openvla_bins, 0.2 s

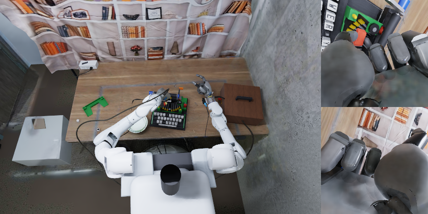R 248 -193 1420, -90 -41 14, -36 54 -76, 95, tips -60 -111 232, -64 -227 231, -14 -138 140, 5 -143 133, 20 -150 124. L 16 -25 1366, -28 40 87, 30 -83 47, 16, tips -62 155 218, -62 180 219, -32 150 130, -9 154 129, 2 168 111. Camera 1332, -1 -47 -88

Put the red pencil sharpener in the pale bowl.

128 128 128 128 128 128 255 128 128 128 128 128 128 128 128 128 128 128 128 128 128 128 110 138 121 123 130 124 21 128 128 128 128 128 128 128 128 128 128 128 128 128 128 128
